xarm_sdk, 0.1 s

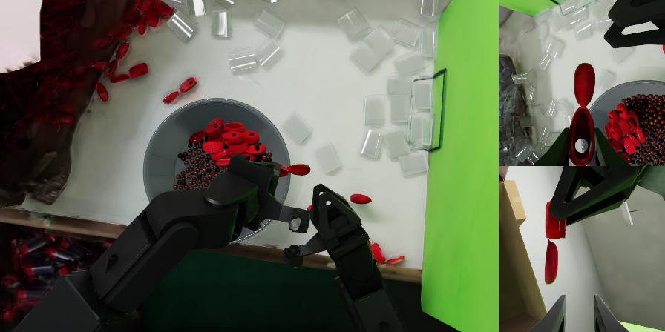R 574 -139 260, 67 38 64, -57 -30 77, 20. L 609 -58 295, 39 -49 -78, -82 20 -53, 18. Camera 563 -22 1298, 6 0 -100, -2 -100 0
right.set_servo_cartesian([574.1, -138.8, 259.6, 50.1, 0.8, 118.9])
right.set_gripper_position(173)
left.set_servo_cartesian([609.4, -57.8, 295.1, -145.6, -19.0, -116.4])
left.set_gripper_position(150)

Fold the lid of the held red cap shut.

right.set_servo_cartesian([577.2, -135.8, 264.9, 49.7, 0.4, 118.5])
right.set_gripper_position(167)
left.set_servo_cartesian([609.1, -58.0, 295.1, -145.6, -19.1, -116.4])
left.set_gripper_position(97)
